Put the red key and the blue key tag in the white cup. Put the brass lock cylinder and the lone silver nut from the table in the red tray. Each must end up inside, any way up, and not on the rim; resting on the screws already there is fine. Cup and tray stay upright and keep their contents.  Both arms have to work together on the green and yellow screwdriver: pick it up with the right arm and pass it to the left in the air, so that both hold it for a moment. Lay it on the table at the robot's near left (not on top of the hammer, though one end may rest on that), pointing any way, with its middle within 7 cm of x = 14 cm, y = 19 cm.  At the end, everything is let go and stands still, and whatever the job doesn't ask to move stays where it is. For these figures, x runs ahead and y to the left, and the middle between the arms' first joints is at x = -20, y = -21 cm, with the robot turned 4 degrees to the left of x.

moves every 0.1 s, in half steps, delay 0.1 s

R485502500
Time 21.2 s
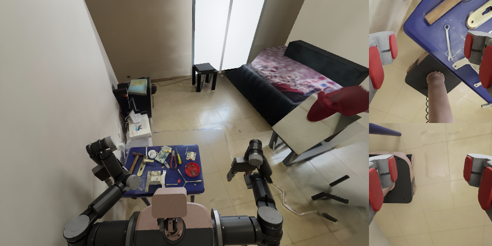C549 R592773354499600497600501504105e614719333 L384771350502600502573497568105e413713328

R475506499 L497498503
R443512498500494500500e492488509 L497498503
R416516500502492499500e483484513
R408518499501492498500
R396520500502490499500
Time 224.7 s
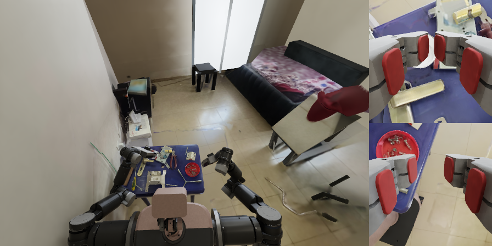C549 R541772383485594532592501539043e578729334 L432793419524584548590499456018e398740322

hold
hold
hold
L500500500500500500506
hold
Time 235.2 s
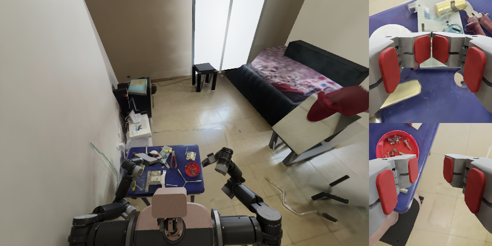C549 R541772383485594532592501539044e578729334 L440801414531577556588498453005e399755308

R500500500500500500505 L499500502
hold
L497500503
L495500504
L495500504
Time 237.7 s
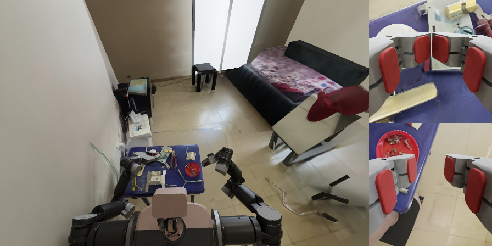C549 R541772383485594532592501539048e578729334 L436801418531577556588498453005e396754310

L495500504
L497500503
L497500503
L497500505
L495500506
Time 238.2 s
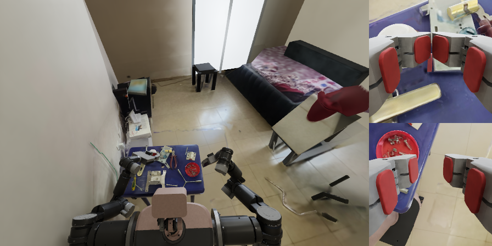C549 R541772383485594532592501539043e578729334 L435801419531577556588498453005e396753310

R500500500500500500505 L495500504
L497500503
L497500503
L497500503
L497500503
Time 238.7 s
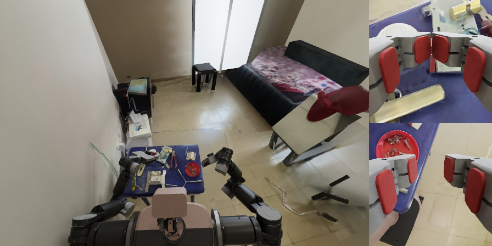C549 R541772383485594532592501539048e578729334 L434801419531577556588498453005e395753311

L497500503
L495500504
L495500504
L495500504
L497500503
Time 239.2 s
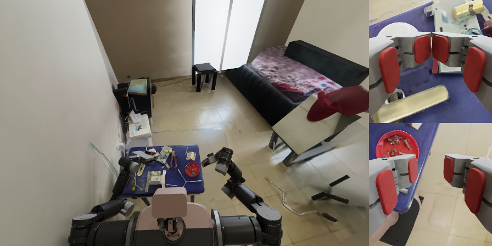C549 R541772383485594532592501539044e578729334 L433801420531577556588498453005e394753311

R500500500500500500505
hold
hold
R500500500500500500505
hold
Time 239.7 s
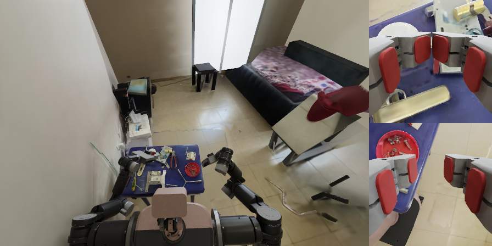C549 R541772383485594532592501539048e578729334 L433801420531577556588498453005e394752311

hold
hold
hold
hold
hold
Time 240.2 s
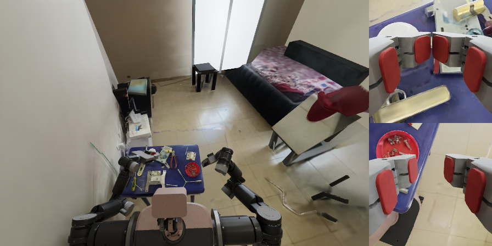C549 R541772383485594532592501539043e578729334 L433801420531577556588498453005e394752311

R500500500500500500505
hold
hold
hold
hold
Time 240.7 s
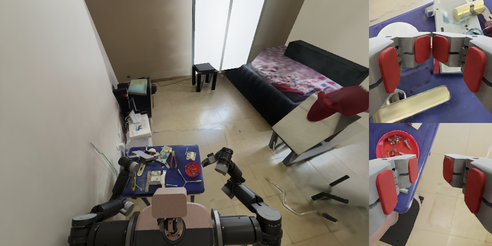C549 R541772383485594532592501539049e578729334 L433801420531577556588498453005e394752311

hold
hold
R500500500500500500505
hold
hold
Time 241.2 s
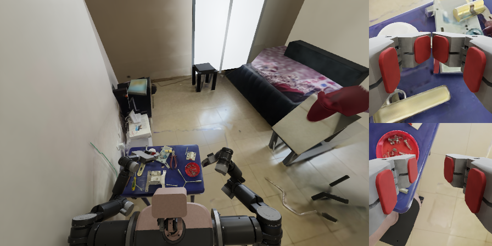C549 R541772383485594532592501539045e578729334 L433801420531577556588498453005e394752311

R500500500500500500505
hold
hold
hold
hold
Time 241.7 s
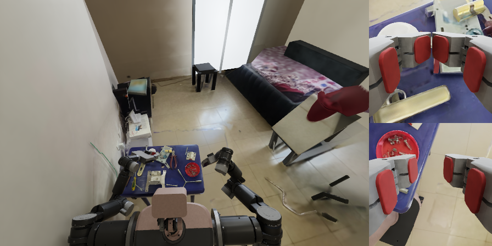C549 R541772383485594532592501539047e578729334 L433801420531577556588498453005e394752311

hold
hold
hold
hold
hold
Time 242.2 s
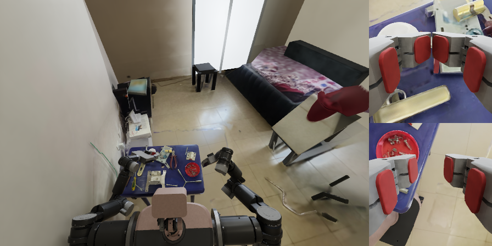C549 R541772383485594532592501539043e578729334 L433801420531577556588498453005e394752311

R500500500500500500505
hold
hold
hold
hold
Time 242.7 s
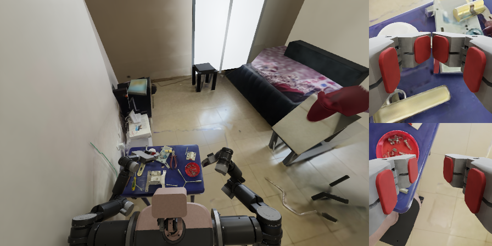C549 R541772383485594532592501539048e578729334 L433801420531577556588498453005e394752311

hold
hold
R500500500500500500505
hold
hold
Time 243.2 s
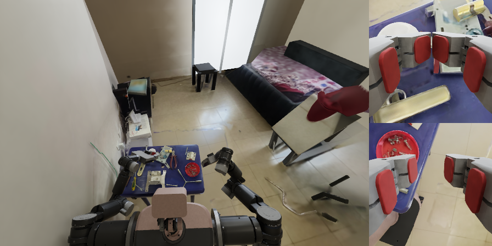C549 R541772383485594532592501539042e578729334 L433801420531577556588498453005e394752311

hold
hold
hold
hold
hold
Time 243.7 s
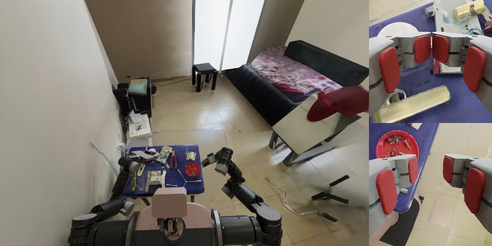C549 R541772383485594532592501539046e578729334 L433801420531577556588498453005e394752311

hold
hold
R500500500500500500506
hold
hold
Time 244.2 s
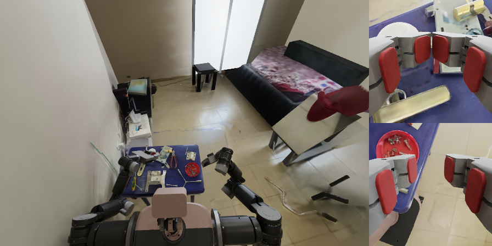C549 R541772383485594532592501539045e578729334 L433801420531577556588498453005e394752311

hold
hold
hold
hold
R500500500500500500505
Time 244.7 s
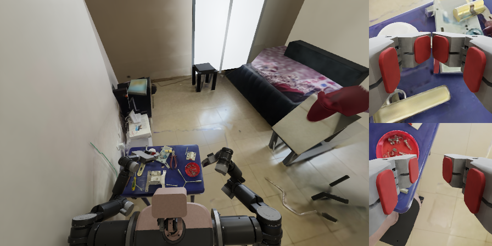C549 R541772383485594532592501539048e578729334 L433801420531577556588498453005e394752311

hold
hold
hold
hold
hold
